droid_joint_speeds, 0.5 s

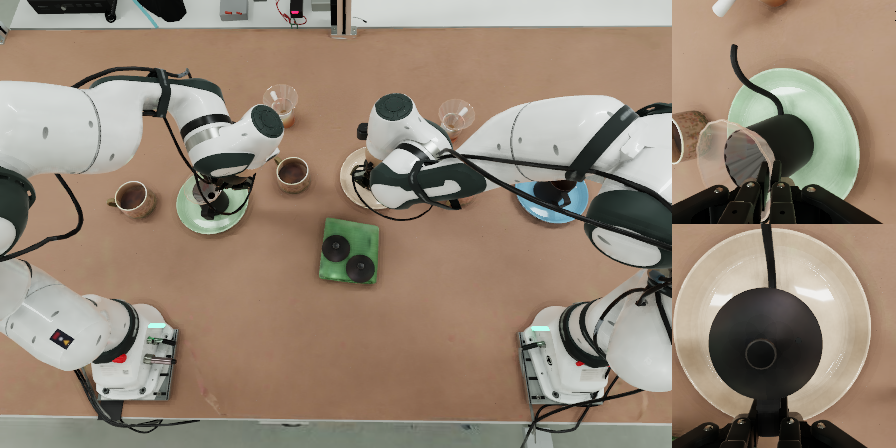R joints 54 23 -4 -121 3 144 48, 369 -84 69, 0 0 -100, 0 -100 0, 18. L joints -31 7 -12 -138 30 120 -59, 354 326 109, 4 50 -87, -6 -86 -50, 7. Camera -92 12 1041, 35 1 -94, 1 -100 -1

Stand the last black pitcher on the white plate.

[0.01, 0.00, -0.01, 0.00, 0.00, 0.00, 0.00, 1.00, 0.00, 0.00, 0.00, 0.00, 0.00, 0.00, 0.00, 1.00]
